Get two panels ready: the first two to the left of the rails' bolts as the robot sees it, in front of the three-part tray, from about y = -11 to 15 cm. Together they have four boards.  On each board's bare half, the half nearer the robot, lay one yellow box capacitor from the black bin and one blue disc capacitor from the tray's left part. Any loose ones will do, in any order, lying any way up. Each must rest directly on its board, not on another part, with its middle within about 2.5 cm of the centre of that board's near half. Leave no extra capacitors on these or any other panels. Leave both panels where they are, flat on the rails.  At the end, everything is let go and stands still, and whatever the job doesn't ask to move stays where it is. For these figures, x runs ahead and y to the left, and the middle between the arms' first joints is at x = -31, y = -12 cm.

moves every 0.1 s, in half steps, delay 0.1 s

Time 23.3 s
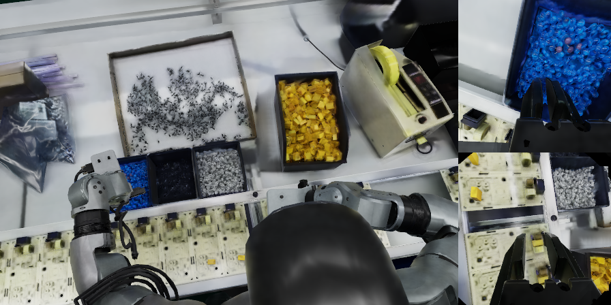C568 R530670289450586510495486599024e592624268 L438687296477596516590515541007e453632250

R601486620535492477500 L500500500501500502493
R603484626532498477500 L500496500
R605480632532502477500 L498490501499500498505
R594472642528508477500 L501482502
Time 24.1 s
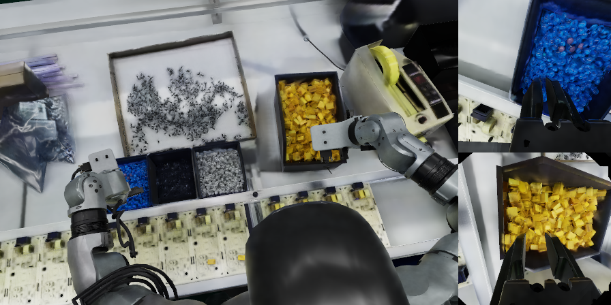C568 R556666328472590533489463592024e592614273 L437685296476596515590517541007e453632251

R546468612511518485500 L503492508
R541484581507514490500 L503492508
R536496560505510494500 L502492506
R530496535505508496500 L502494506
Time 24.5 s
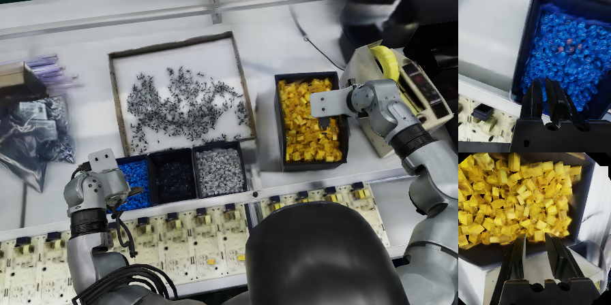C568 R561666345481591537492461592024e581615281 L437684296476596515590516541007e453631251

R520486525506506498500 L502496503
R513480515507504500500
R508478514507504500500
R505478514507502500500
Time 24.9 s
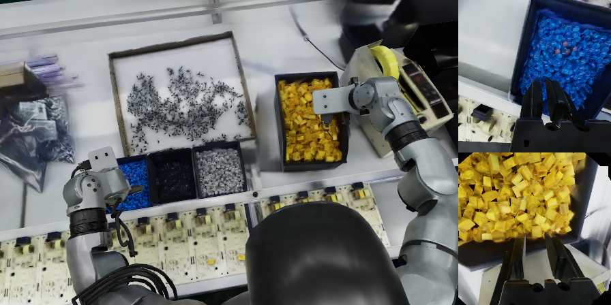C568 R562667346482591537492461592024e578616283 L437684297477596517590515541007e452631251

R508480514506504501500
R508482511
R503488508
R498494504
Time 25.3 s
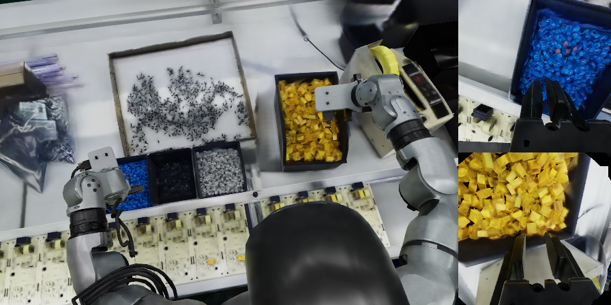C568 R563665347482590539494459591024e578615283 L437684297476596516590515541007e452631251

R498496504
hold
hold
hold
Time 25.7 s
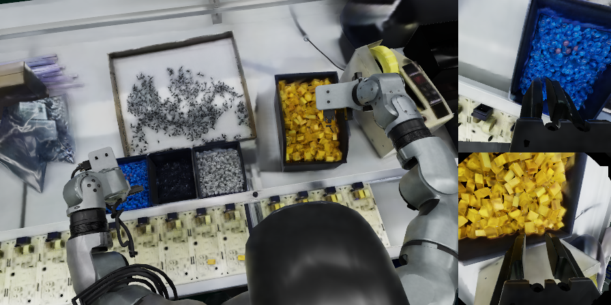C568 R563664348482590540494458591024e578615283 L437684297476596516590515541007e452631251

hold
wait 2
R498514501 L502482499
R498528504 L505464496
R500538503 L523456491510518497500
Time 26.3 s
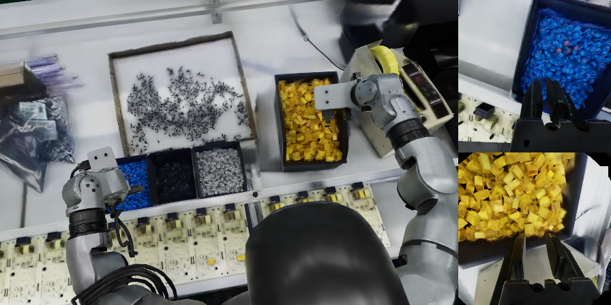C568 R562666348481589540494458591024e577616283 L437681296475596516590516541007e452631248

R504542499 L541458485520536493500
R509534499 L559466482529554492500
R510528497 L571468489535562487500
R511520495 L570474484536566492500
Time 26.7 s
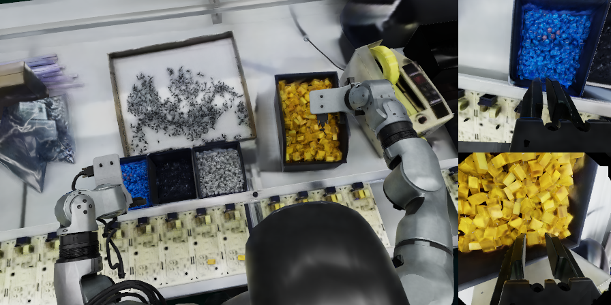C568 R562671349481589541494458590024e573618284 L446677291488594532598506517007e449631238

R510514493 L563472484536566496500
R508508494 L569476483535568497500
R506508495 L572474483535568497500
R509508496498500497476 L583476475530570498500
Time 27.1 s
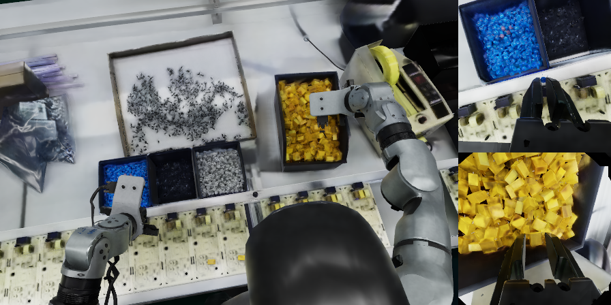C568 R562672349481589541494457590024e573618284 L459676284510588547598501478007e447628224

R509508496498500497476 L595476468525572497500
R506506495498500497484 L613478455511566495500
R506506495498502497484 L625482445495560494500
R505506496498502497484 L629492432476544488500
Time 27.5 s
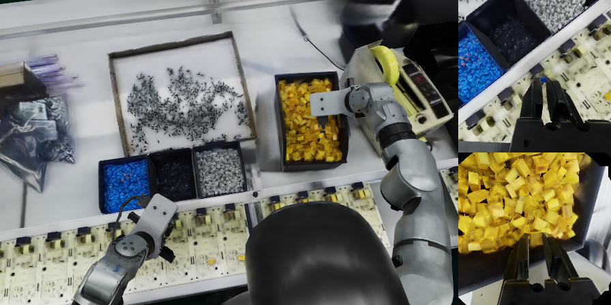C568 R562672349481589541493457590017e573618284 L477671277531583546581502441007e446625219

R505506496 L627504416456530483500
R505498496 L612518417449514480500
R503492498 L603530414446510480500
R502482499 L576544431461504486500
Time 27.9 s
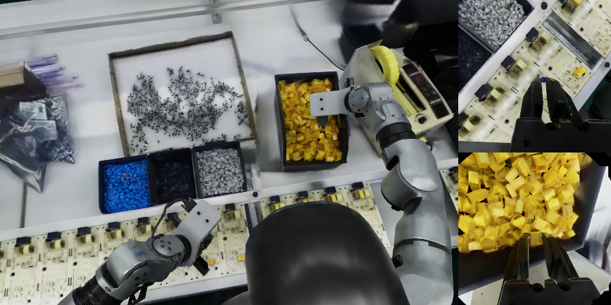C568 R562672348482590540493458591017e573618284 L495671270543586528572486432007e446628229

R498474501 L557548452478502494500
R495478504 L532544472489500498500
R491486504 L515536489e512520499
R491490504 L503524498e504506499
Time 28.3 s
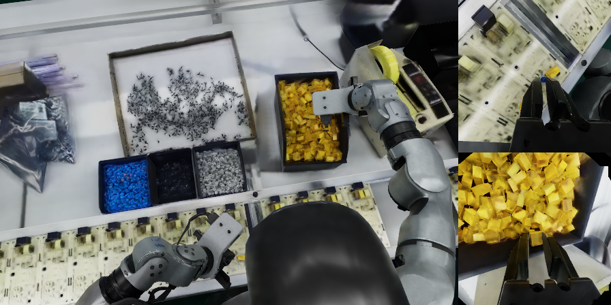C568 R564670348484591539493460591017e575617284 L505677263547586517570474434007e450636232

R492490506 L504514495
R492490506 L502508496
R494490505 L503504498
R492492506 L502504496
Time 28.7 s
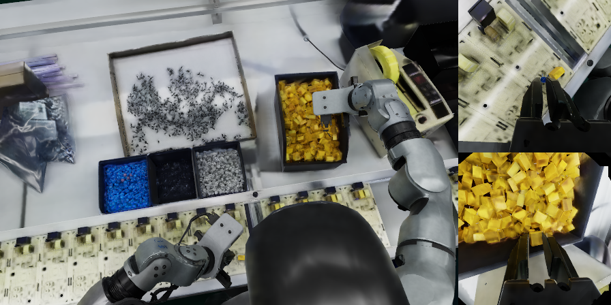C568 R564670348484591539493460591016e575617284 L505679263547587517571475434007e450636232

R494492505 L502504496
R498496504 L503502498
R497498502
hold
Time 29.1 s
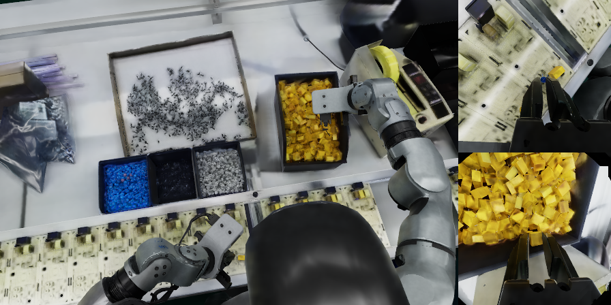C568 R563669348483590540493459591016e575617284 L505679262547587516571474434007e450636232

hold
hold
hold
L500500500500500500514
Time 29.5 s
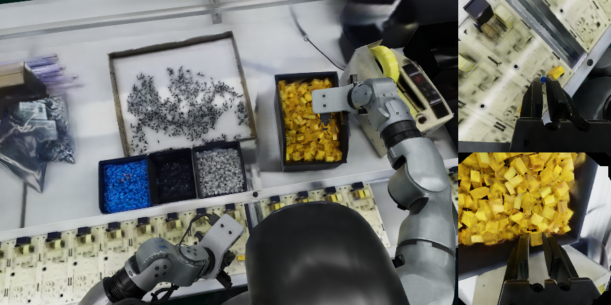C568 R563669348483590540493459591016e575617284 L505679262547587516571474434007e450636232

L500500500500500500509
L500500500501500502505
hold
hold
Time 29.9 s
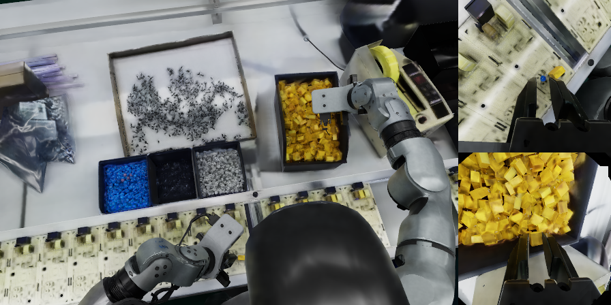C568 R563669348483590540493459591016e575617284 L505680263546587517571475434017e450636232

hold
R498482494
R499466488
R485470449492500513490 L498488497
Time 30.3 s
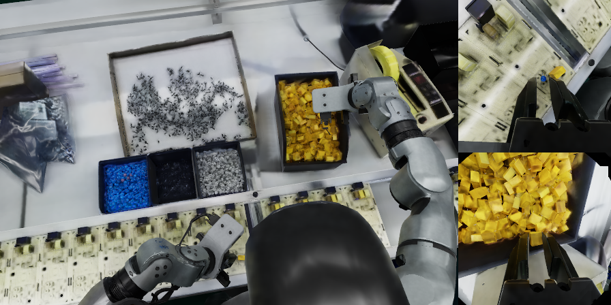C568 R563666348483590541493458590016e577616283 L505680263546587516571475434017e450636232

R481490412482500523490 L493476497
R468506377471502538490 L472462513
R442514364466500552490 L454456528500496500500
R424512363464502556490 L425468554505478506500
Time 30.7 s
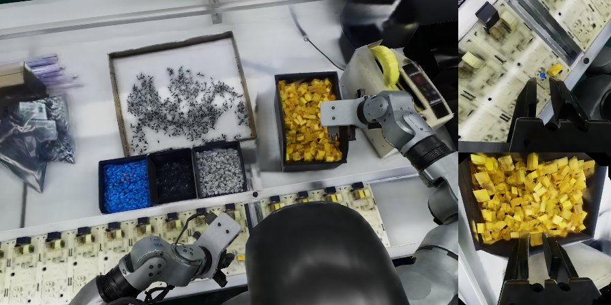C568 R561667329468591527501472596016e590615274 L501674264546587516571475434017e448631232

R408504372465502555490 L406480575509460513500
R393496385467502551490 L393494594512448516500
R386494392468502545490e507540475 L384498606513444518500
R382494398471504538490e494552485 L378504608507448517500
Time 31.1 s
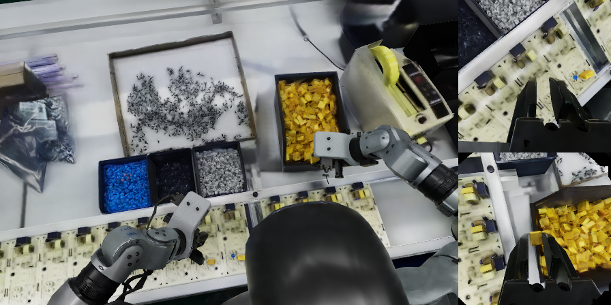C568 R543668308442581509508494600016e595619267 L485673277534589529587482453017e445625233

R383494402472504533490 L372504607504452519500
R386494407476504525490 L372510597496458518500
R386500400475502520490 L374516585489464515500
R392506398477502512490 L378520573483470514493
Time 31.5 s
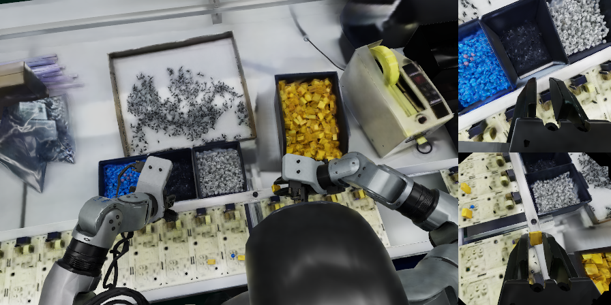C568 R524667294429570501509509599016e591628267 L469672294520590538596489473017e446625239

R391508393479502508490 L384524561482474516493
R395512395483504500490 L398536544482478516500
R398510396485502496490 L412542531483482514500
R404512401489502491490 L440544519490488510500
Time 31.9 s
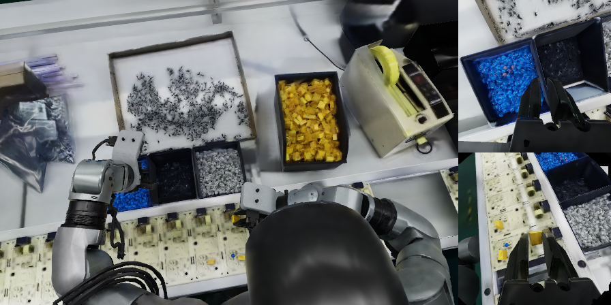C568 R502667277424565495510520597016e578640267 L454676306512594532599492486010e450623252

R409516408490502490490e377552456 L457542509496492508500
R422526418492502489490 L472526503499496506500
R433534435495502489490 L484506504
R449540453497502492490 L485496503
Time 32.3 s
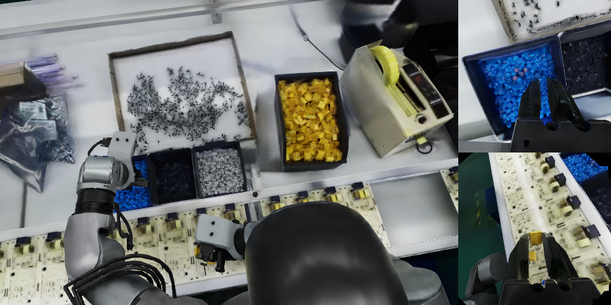C568 R485669263426567492512525596016e557648262 L449683308509595528599494490010e453624256

R458542462 L489492505
R469534473 L489494505
R476524478 L489492505
R486510481 L492492506
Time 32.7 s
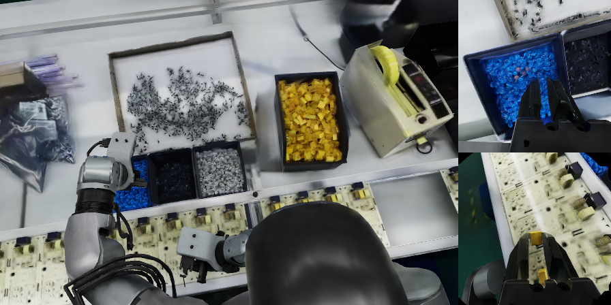C568 R479677259429570494515524596016e552649259 L448683308508596528599495490010e453624256

R490500483498496504490 L495494504
R494496485 L497496502
R494494482498496504490 L497498502
R494492482496498505490
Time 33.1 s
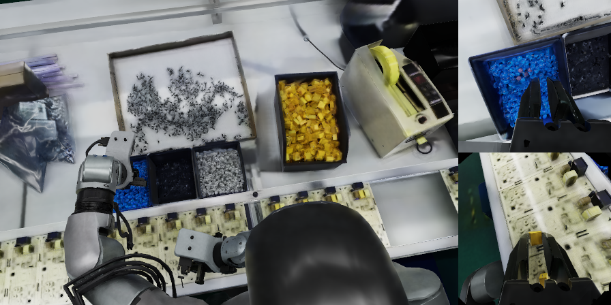C568 R478678259429570494515524596016e552649259 L447683308507595529599496490010e453624257

R496492484
R496494488
R497496492
R498498494
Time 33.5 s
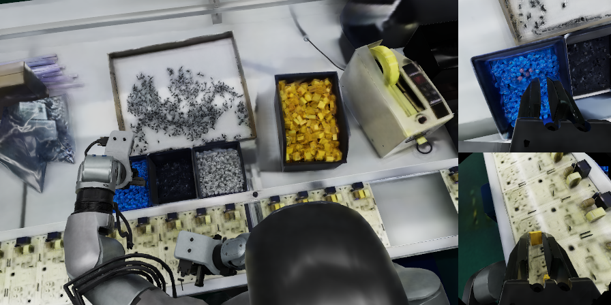C568 R478677257428569493514525596016e552649258 L447682308507595529599496491010e453624257

hold
hold
hold
hold
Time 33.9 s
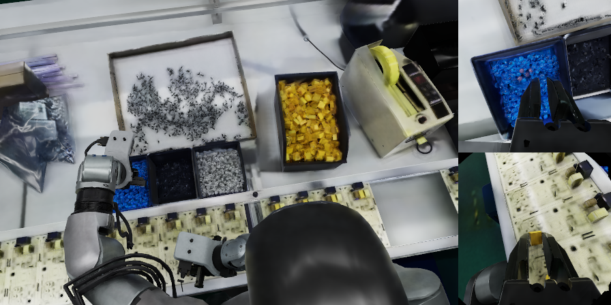C568 R477677257428569492514525596016e552649258 L447682308507595529599496490010e453624257

R500500500500500500514 L502516499
R500500500502500499511 L502534499
R500500500502500499509 L500538497
L498534497
R508490501 L499524496
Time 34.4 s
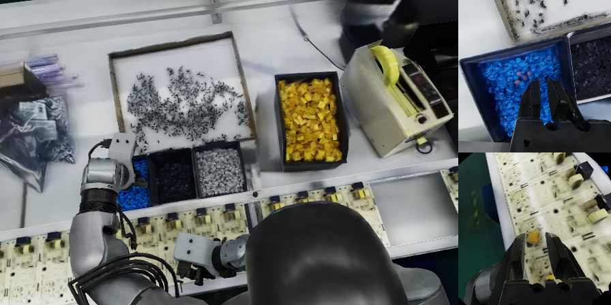C568 R477677257428569493514525596026e552649258 L447687309507595530599496490010e454626257

R514478502 L500520490
R534466517 L501512492
R552462531 L502506496
R578466557 L502504499500500500490
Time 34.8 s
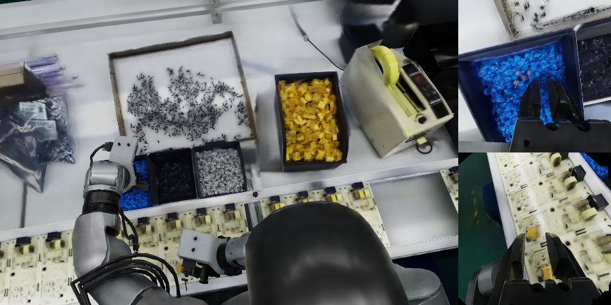C568 R482672259428569493514524596026e556648260 L447689308507595529599496490010e454627257

R594474575502496499500e588468560 L502504499500500500490
R603480591505496496500e609448567 L503504498500500500493
R597480590504498499500 L502504496500500500493
R594478593506500501500 L503502498500500500493
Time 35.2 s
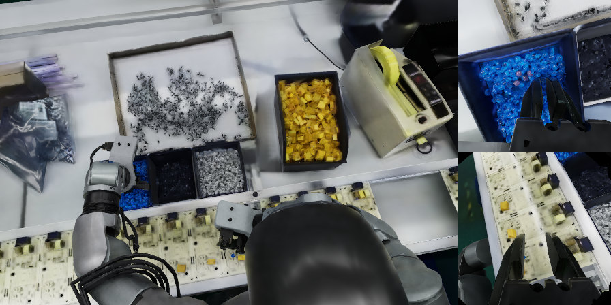C568 R499671272431572494514522597026e569643267 L447689308506595530599496490007e454627257

R596480599509502499500 L502502496
R597482608513504493500 L502496499499500498505
R601484612516506488500 L500490500
R603486616520508483500 L499482498
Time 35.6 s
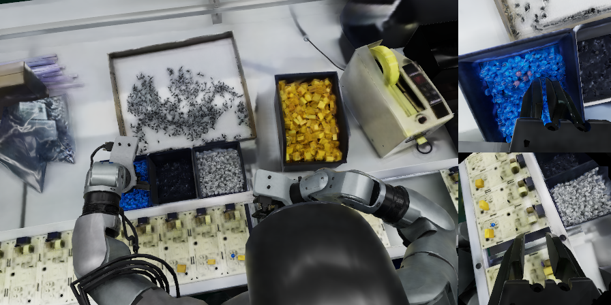C568 R519669290435576497515517597026e586630271 L448689308506595530599496490007e454627257

R605486615523510481500 L497476500
R609486621529514475500 L498480501
R610486625531516471500 L501486504
R599484634533516467500 L499492506
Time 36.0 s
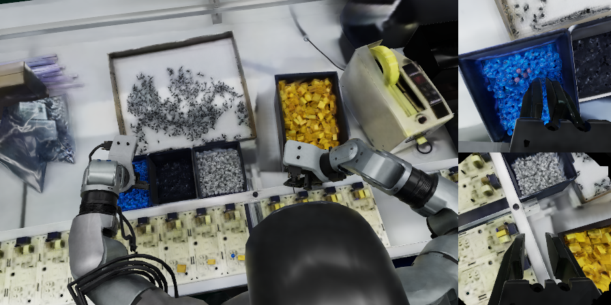C568 R535669305445583508521505598026e591622272 L447687307507596529599496490007e453626256

R594484642535518463500 L498492504
R578484643534520461494 L496492505
R564482637532518462494 L498494504
R550484621528518467500 L498494504
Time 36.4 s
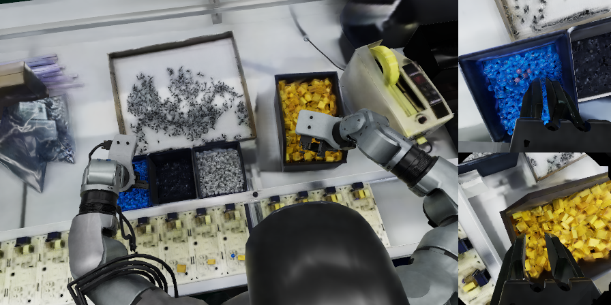C568 R547668329467590528526481595021e585618277 L447686308507595529599496490007e453626257

R549486610526518471500e445500532
R541496581517514483500e455506523
R537502562513510491500
R529492543509508496500
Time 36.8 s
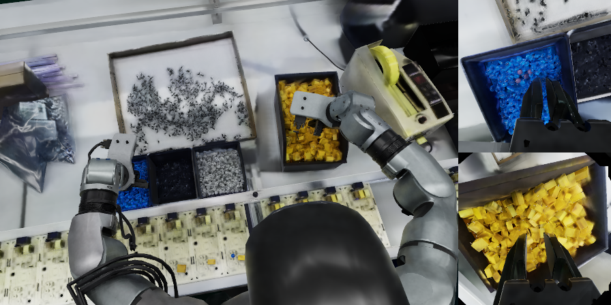C568 R551671341480591536527470591021e577619282 L447686308507595529599496490007e453625257

R517482530507506500500
R514478522507506500500
R513478518506504501500
R510478517506504501500
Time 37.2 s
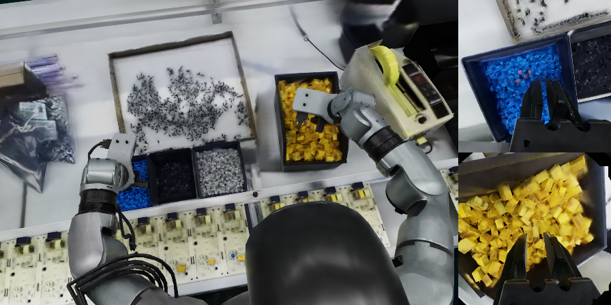C568 R552672343480591537528469591021e575619283 L447686308506595529599496490007e453625257

R510478517506504501500
R509482513506504501500
R506490508
R501494504
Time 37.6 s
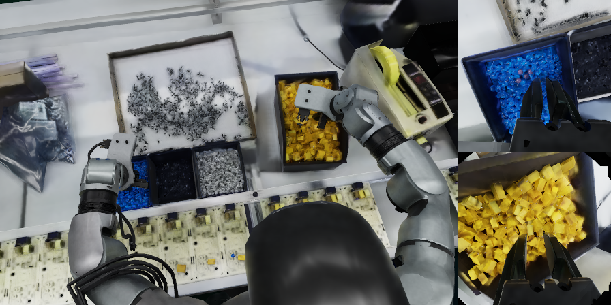C568 R553670344481590539529468590021e575619283 L447686308506595529599496490007e453625257

R502496503
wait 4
R503516500 L500484497
R503532500 L502466496
R502546499 L524450478498518494500
